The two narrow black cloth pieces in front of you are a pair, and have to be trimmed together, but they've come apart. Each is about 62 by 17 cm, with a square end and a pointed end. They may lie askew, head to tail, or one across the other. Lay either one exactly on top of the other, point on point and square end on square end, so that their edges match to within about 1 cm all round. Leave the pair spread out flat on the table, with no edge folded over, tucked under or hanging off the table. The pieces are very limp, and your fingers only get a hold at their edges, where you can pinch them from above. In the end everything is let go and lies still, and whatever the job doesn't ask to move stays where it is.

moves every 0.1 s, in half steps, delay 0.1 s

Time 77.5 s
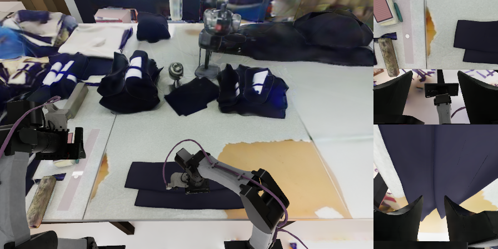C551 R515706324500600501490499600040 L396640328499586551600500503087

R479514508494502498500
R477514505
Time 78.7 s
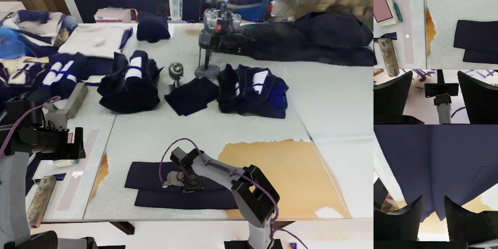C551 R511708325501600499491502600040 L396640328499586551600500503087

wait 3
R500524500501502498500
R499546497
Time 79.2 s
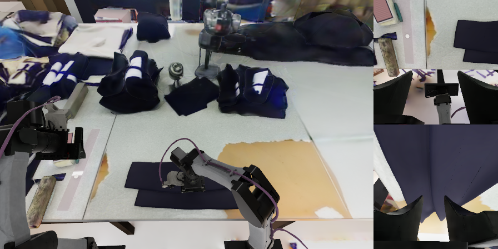C551 R511708325501600498491502600040 L396640328499586551600500503087

R502556494
R511558487
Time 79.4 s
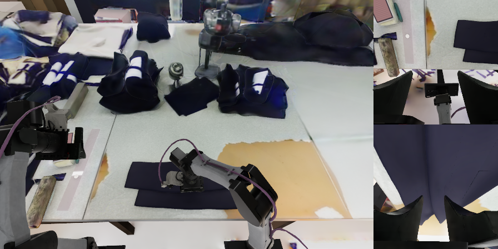C551 R510712326500600499492501600040 L396640328499586551600500503087

R515548488
R514540490
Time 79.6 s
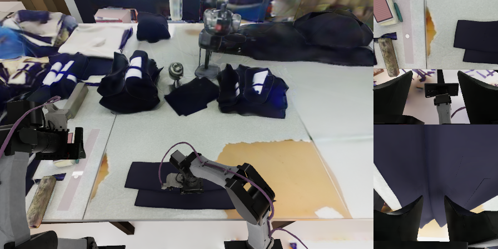C551 R510716325501600499492501600040 L396640328499586551600500503087

R511526491
R512524489
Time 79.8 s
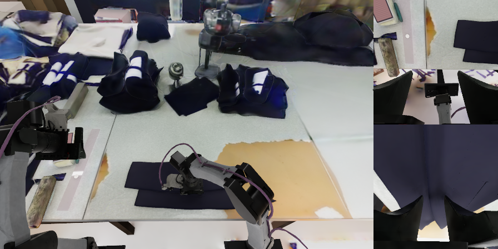C551 R510716325501600499493501600040 L396640328499586551600500503087

R512524489497500497460
R512524489497500497460
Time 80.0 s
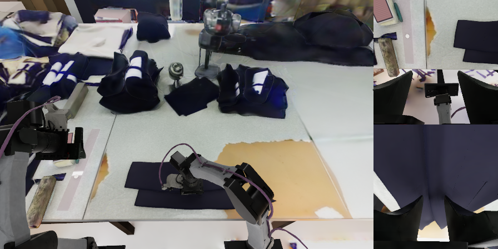C551 R510716326501600501493499600020 L396640328499586551600500503087

R514526484495500496481
R516524484495498496492
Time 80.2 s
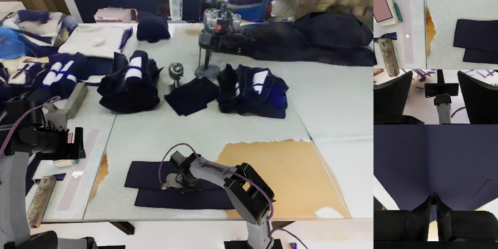C551 R510716326500600501493499600009 L396640328499586551600500503087

R516524484493498496492
R516522484493500496492
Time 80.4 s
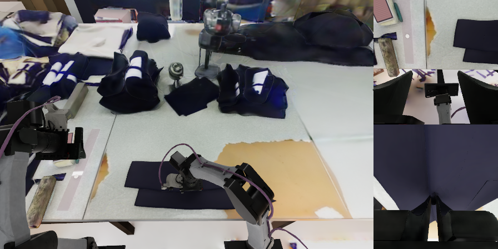C551 R510716326500600501493499600009 L396640328499586551600500503087

R516508484493500496492
R516494484493500496492
R513482485495500496492
R510470489
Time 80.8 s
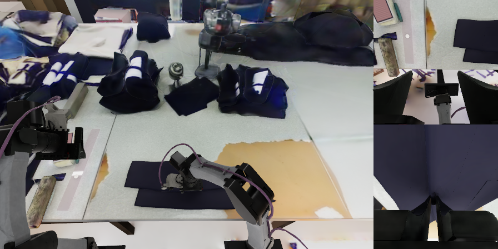C551 R510716325502600500493500600009 L396640328499586551600500503087

R506472496
R496474505
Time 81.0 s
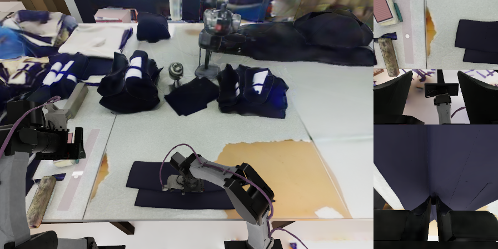C551 R512715323504600497493504600009 L396640328499586551600500503087

R492476510504500506492
R492476510504500506492
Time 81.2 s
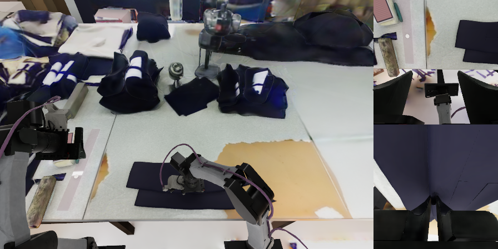C551 R512715323504600497493504600009 L396640328499586551600500503087

R492478510504500506492
R493478508504500506492
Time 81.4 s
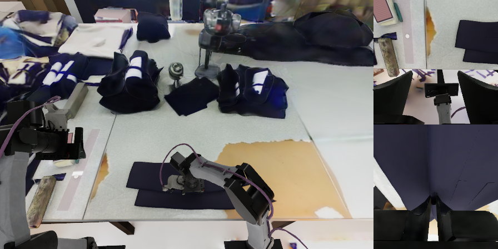C551 R512715323504600496493504600009 L396640328499586551600500503087

R493480508504498506492
R496482507505498504492
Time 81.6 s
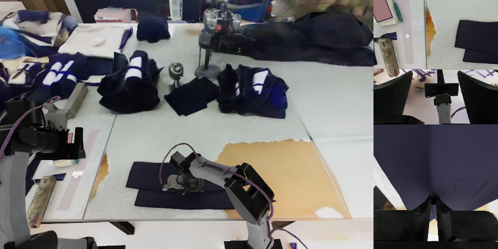C551 R512714324504600497493504600009 L396640328499586551600500503087

R496486507505498504492
R499492504
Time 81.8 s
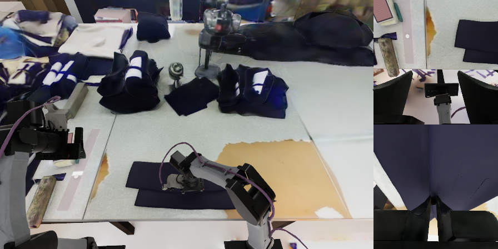C551 R511713324502600498493502600009 L396640328499586551600500503087

hold
hold
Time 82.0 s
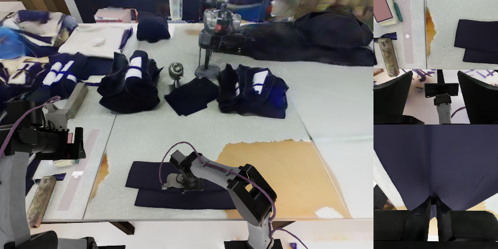C551 R511712324502600498493502600009 L396640328499586551600500503087

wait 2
R518500485500502500492
R531500470
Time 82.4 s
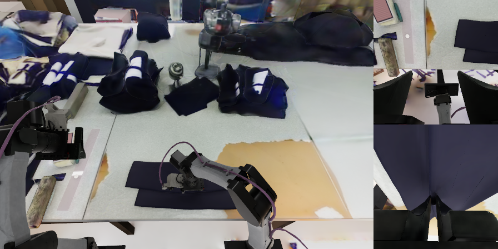C551 R511712324501600499493501600009 L396640328499586551600500503087

R551502447499504497492
R557508441499506497492
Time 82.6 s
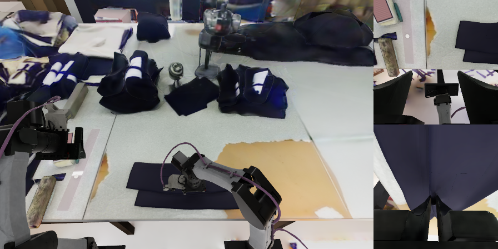C551 R514710321501600499493501600009 L396640328499586551600500503087

R545512454497506497492
R539512458497508497492
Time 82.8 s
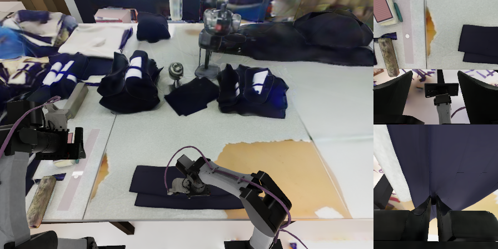C551 R519710317501600499493501600009 L396640328499586551600500503087

R537514459497510497492
R540512456497510495492
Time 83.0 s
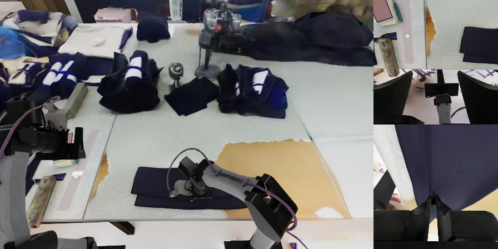C551 R521710314501600499494501600009 L396640328499586551600500503087

R533512465497510497492
R527512469497508497492
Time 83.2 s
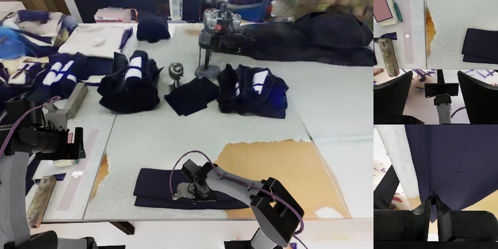C551 R523710312501600499495501600009 L396640328499586551600500503087

R524514472497508497492
R521514473497506497492
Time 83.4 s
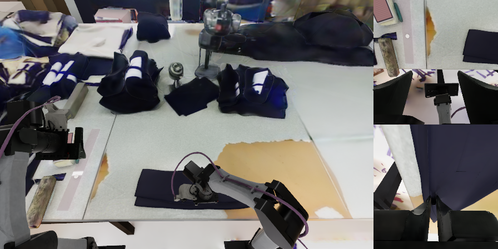C551 R525710310501600499495501600009 L396640328499586551600500503087

R521514475497506497492
R520512477497506497492
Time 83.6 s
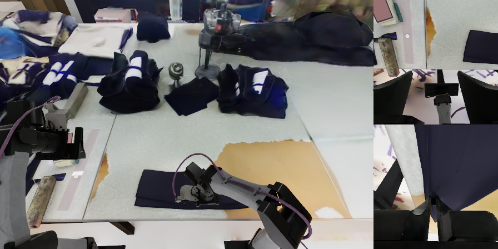C551 R526710309501600499496501600009 L396640328499586551600500503087

R520514477497506497492
R518514478497506497492
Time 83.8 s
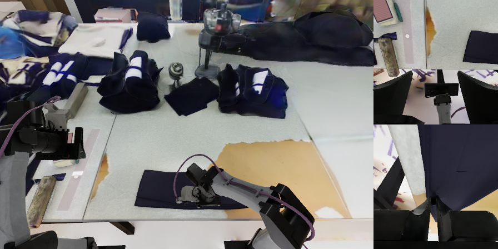C551 R527710308500600500496500600009 L396640328499586551600500503087

R515514482497506497492
R511514485497506497492
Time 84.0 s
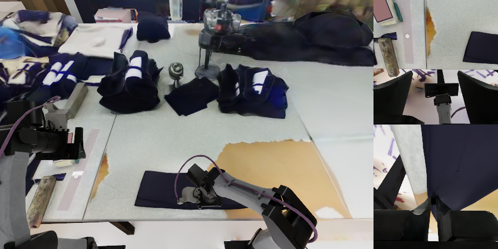C551 R528710308500600500496500600009 L396640328499586551600500503087

R509514486497506497492
R508514488497506495492
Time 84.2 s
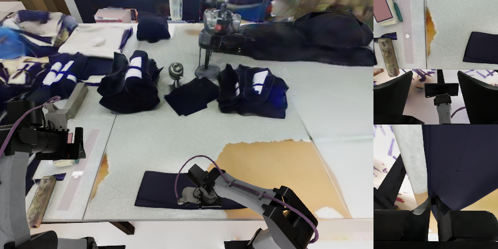C551 R528710308500600500496500600009 L396640328499586551600500503087

R508514488497506495492
R508514488497506495492
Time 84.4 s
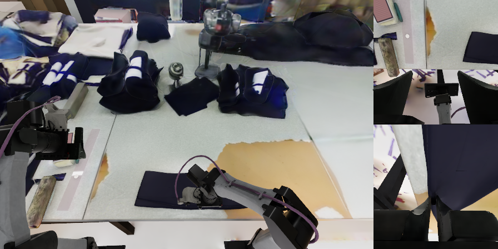C551 R528710307500600500497500600009 L396640328499586551600500503087

R508512490497504497492
R506508494
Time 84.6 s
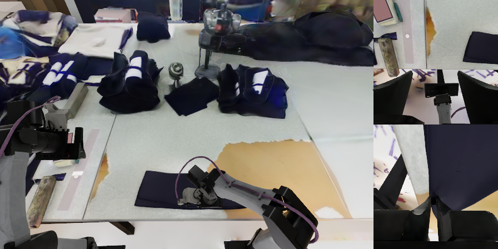C551 R528711306501600499498501600009 L396640328499586551600500503087

R503506497
R501504498
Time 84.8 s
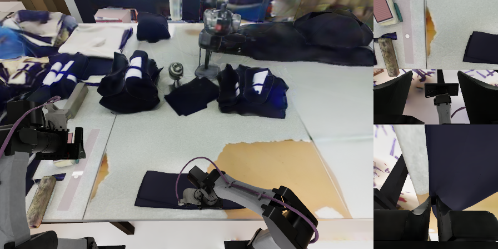C551 R529711306501600499499501600009 L396640328499586551600500503087

hold
hold
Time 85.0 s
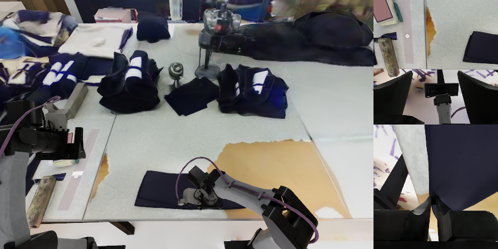C551 R529711306501600499499501600009 L396640328499586551600500503087

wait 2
R502502501499500497534
R502502501499500497534
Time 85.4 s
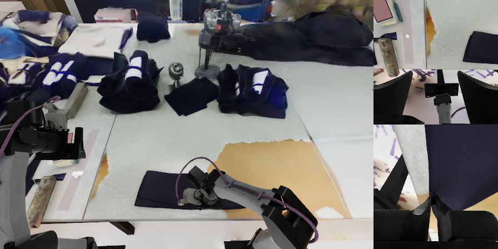C551 R529711306502600498499502600016 L396640328499586551600500503087

R500500500500500500525
hold
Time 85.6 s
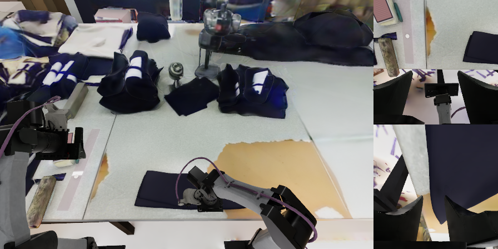C551 R529712306502600498499502600042 L396640328499586551600500503087

hold
hold
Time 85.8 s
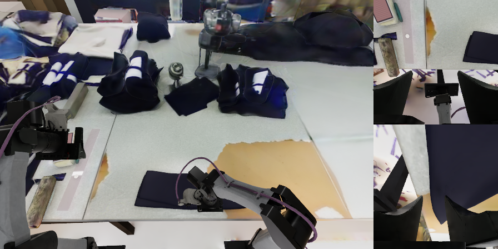C551 R529712306502600498499502600042 L396640328499586551600500503087

hold
R499488502
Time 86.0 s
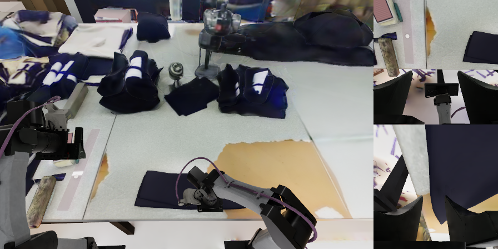C551 R529712306502600498499502600042 L396640328499586551600500503087

R499478502
R497454503505500504500
R493430508511500510500
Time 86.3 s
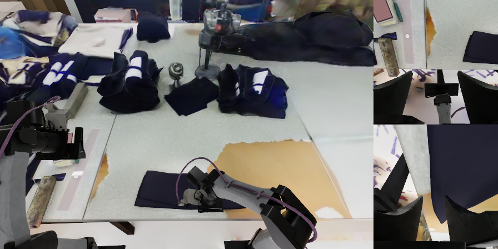C551 R530711305504600496499504600042 L396640328499586551600500503087

R494432519516508514500
R502446526516516514500
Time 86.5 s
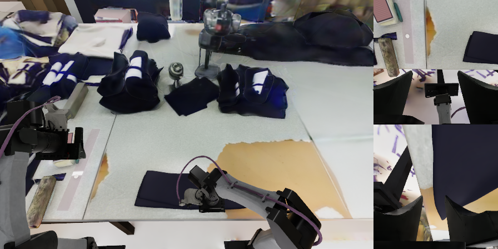C551 R529705305500600500499500600042 L396640328499586551600500503087

R519460525512526508500
R529462527510534508500
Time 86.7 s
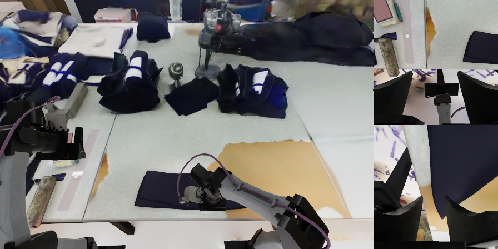C551 R531703306498600502504498600042 L396640328499586551600500503087

R534456530512540508500
R535454533512542508500
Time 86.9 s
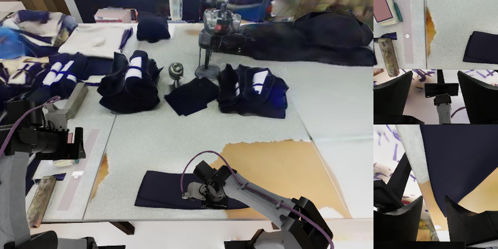C551 R534701307498600503514497599042 L396640328499586551600500503087

R539450536514546509500
R542450537516550509500
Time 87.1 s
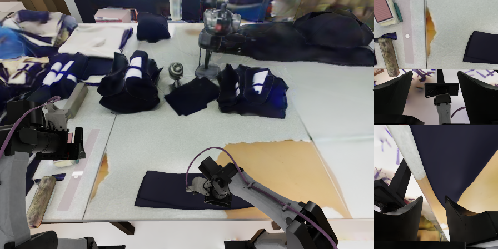C551 R537699309497600506525495597042 L396640328499586551600500503087

R547448537516552509500
R549446537516554509500
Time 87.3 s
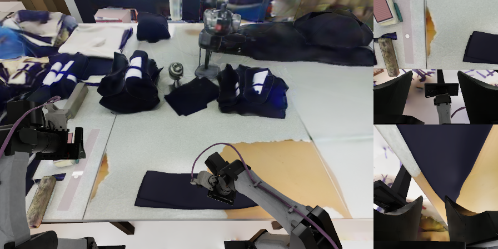C551 R541696312496599509538493592042 L396640328499586551600500503087

R549444537516554509500
R551444536518556508500
